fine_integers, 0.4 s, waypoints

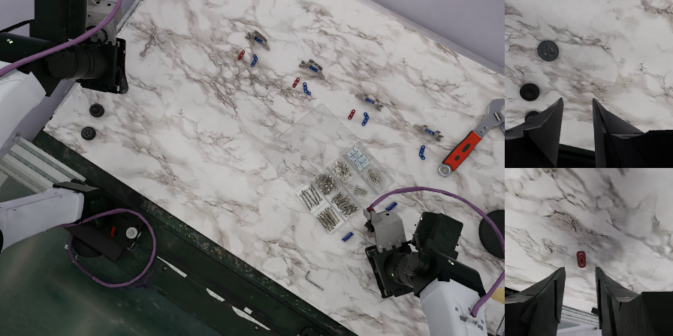R 205 -311 19, -3 0 -100, 74 -67 -3, 30. L 262 394 122, 44 14 -89, 32 -95 0, 29. Camera 149 -12 770, 15 10 -98, 52 -85 -1
20513,-31123,1906,-28561,-12707,444,2979,26238,39392,12250,-29460,-4796,-7156,2917

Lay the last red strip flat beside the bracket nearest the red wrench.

20945,-31161,752,-28555,-12744,133,3006,26222,39383,12231,-29464,-4797,-7145,2954
